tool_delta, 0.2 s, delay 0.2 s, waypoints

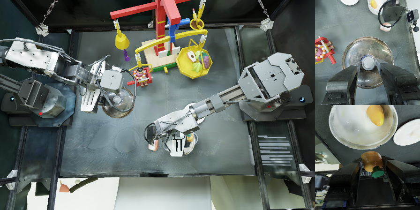R 116 718 90, 46 89 -1, 5 -1 100, 32. L -139 567 195, 47 88 -8, -16 0 -99, 25. Camera 828, 0 96 29, 100 0 0

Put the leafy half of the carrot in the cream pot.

R501494502497501491468 L500500500499501501475
